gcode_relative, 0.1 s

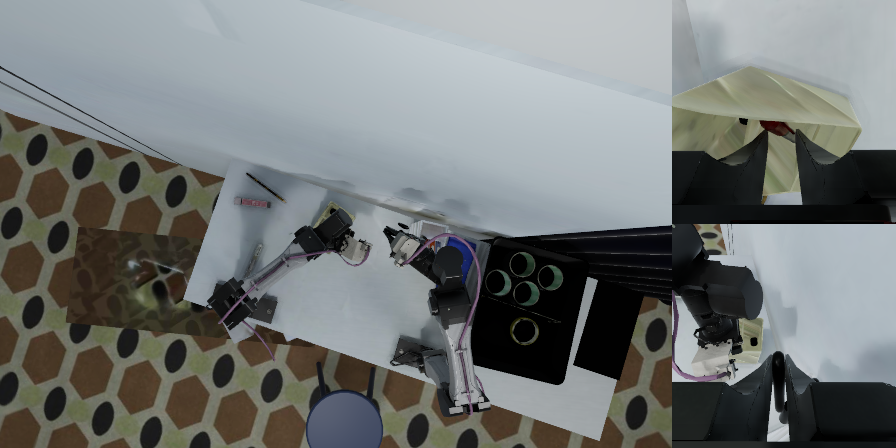R 333 -41 367, 35 89 -29, 93 -29 22, 10. L 301 90 95, 16 -39 -91, -98 4 -19, 25. Camera 251 63 1471, 6 2 -100, 28 -96 -1

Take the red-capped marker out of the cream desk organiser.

T1 G91 G1 X0.0 Y0.0 Z0.0 A0.0 B0.0 C0.0 S0.0
T2 G91 G1 X0.2 Y-0.4 Z-2.8 A0.0 B0.0 C0.0 S24.0
